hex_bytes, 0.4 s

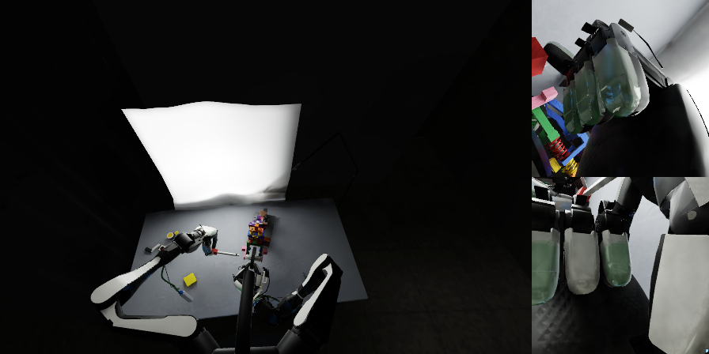R -56 1064 313, 11 66 75, 98 5 -19, 15, tips 44 90 63, 48 53 71, 19 76 -1, 32 72 -13, 47 73 -29. L -256 1075 386, 42 81 -41, 11 40 91, 18, tips 15 -93 65, 20 -51 71, 9 -76 -4, 27 -74 -14, 44 -77 -30. Camera 1200, 1 78 63, 100 -1 0

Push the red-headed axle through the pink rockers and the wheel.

800800800800800800FFF8008008008008008008008008008008008008008008007817E583E8007ED7EAFFF800800800800800800800800800800800800800800800
